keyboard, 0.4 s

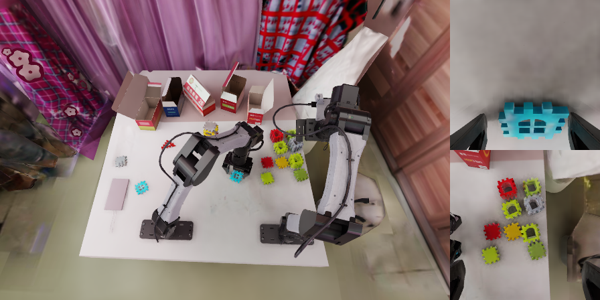R 290 650 408, 1 90 44, 100 0 -2, 98. L 49 929 379, -9 96 -26, 95 0 -31, 69. Camera 944, 0 88 47, 100 0 0

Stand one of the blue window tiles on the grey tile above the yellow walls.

L> a2 r4 w1 x8
